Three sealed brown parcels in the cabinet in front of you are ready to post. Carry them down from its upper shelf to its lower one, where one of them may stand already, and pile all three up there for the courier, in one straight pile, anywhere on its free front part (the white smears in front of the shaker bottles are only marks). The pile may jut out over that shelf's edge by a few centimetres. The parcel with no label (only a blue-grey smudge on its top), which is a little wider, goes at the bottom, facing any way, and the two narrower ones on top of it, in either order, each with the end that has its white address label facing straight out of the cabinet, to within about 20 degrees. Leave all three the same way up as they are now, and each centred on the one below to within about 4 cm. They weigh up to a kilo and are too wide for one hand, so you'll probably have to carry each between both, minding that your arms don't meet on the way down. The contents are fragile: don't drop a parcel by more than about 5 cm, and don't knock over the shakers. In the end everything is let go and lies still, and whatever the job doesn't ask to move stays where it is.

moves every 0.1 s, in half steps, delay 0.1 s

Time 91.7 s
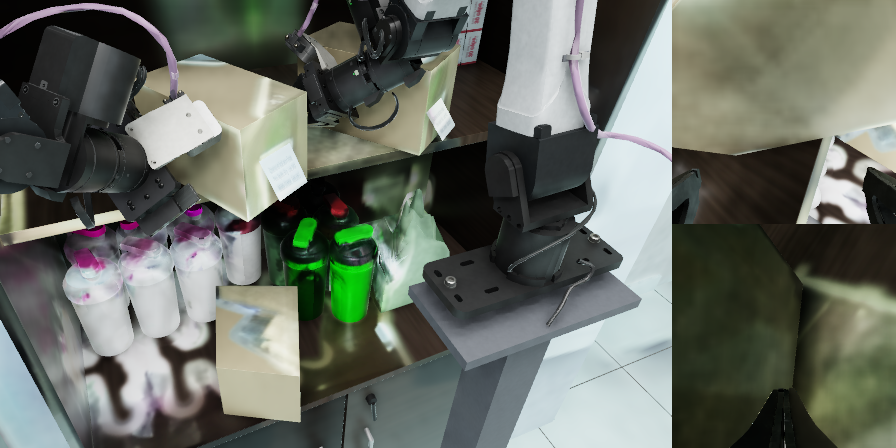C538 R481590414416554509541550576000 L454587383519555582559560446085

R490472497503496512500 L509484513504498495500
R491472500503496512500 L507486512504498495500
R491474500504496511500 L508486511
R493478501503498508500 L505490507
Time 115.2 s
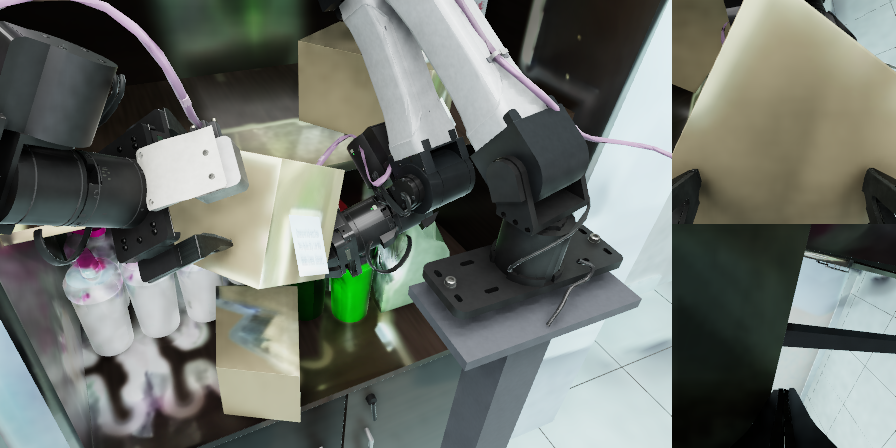C538 R483613363413528460514593535000 L474579355556552564530560426085

R503496490495496502500 L496506500
R502496492498496504500 L499506502
R500494496502494505500 L502504501502498501500
R501490494506492510500 L500508500
R500488491512488512500 L496514498498498504500
R498488495521486512500 L494516499
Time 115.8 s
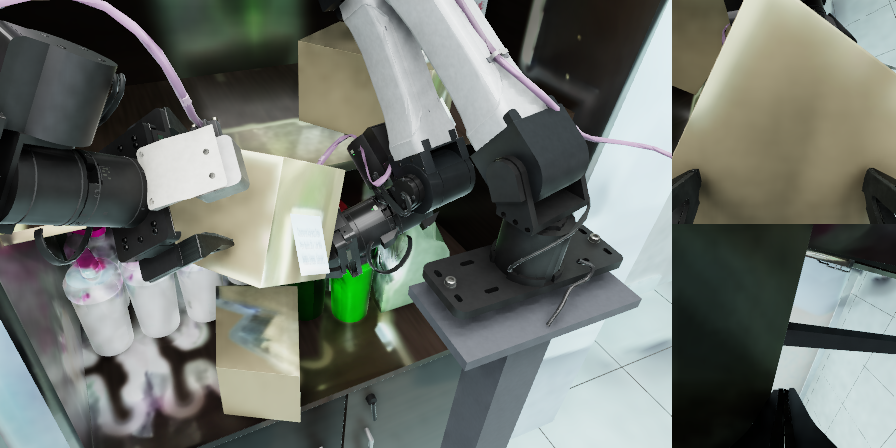C538 R484613363413528459512592537000 L474578355557551564530560426085

R497490496525486512500 L494518499497496505500
R496490500530486512500 L492520498496496507500
R494490504534486512500 L489522499496496507500
R494490504537486511500 L487522498496494507500
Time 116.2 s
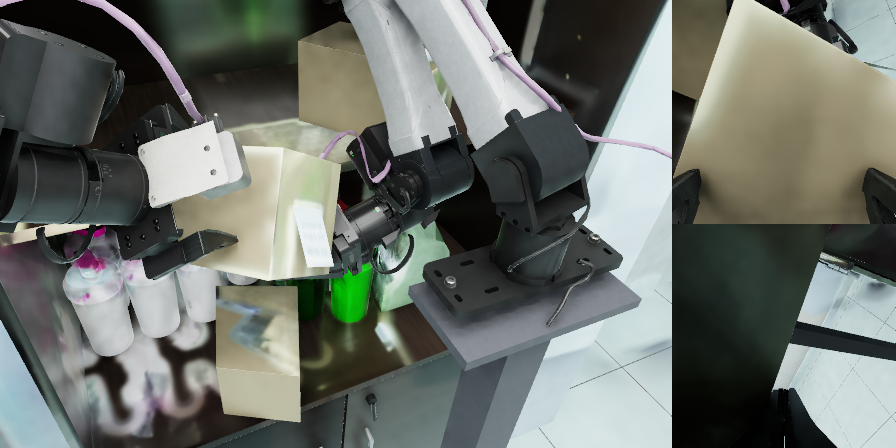C538 R484613362414529458507588547000 L475577355558550564530560426085

R493492505539484512500 L487526500496494509500
R491494505539484512500 L489522499496494507500
R491494505539484512500 L491518500497496505500
R490492502532486511500 L494512504500494504500
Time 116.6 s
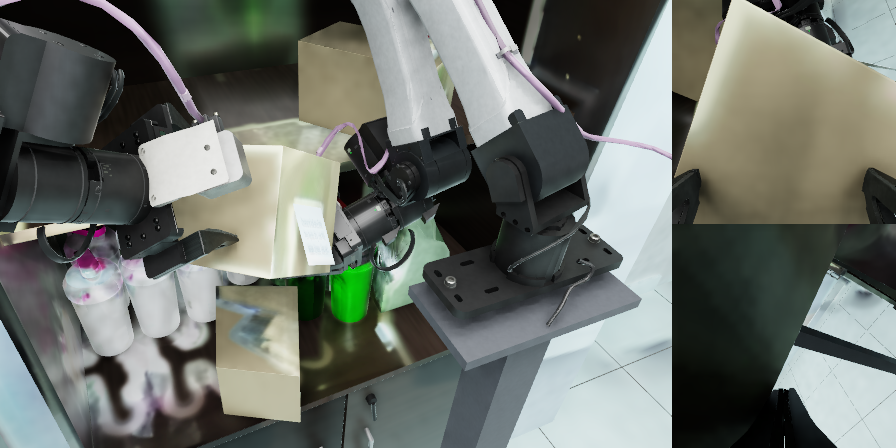C538 R484613363415533458503581558000 L475577355558550564530560426085

R489490499524488510500 L496506507501494503500
R490492497519490507500 L496506505502494501500
R490494493517490506500 L497508501504494500500
R492496489517490506500 L499510497506492501500
